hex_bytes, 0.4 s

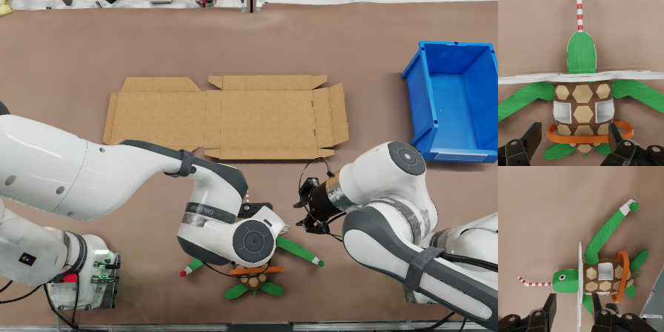R 127 820 178, -38 92 -7, 13 -2 -99, 41. L -2 897 98, 0 100 4, 100 0 6, 74. Camera 1036, 0 93 36, 100 0 0

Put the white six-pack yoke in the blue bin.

7D185084881E7F083E88079D82783580080080022A
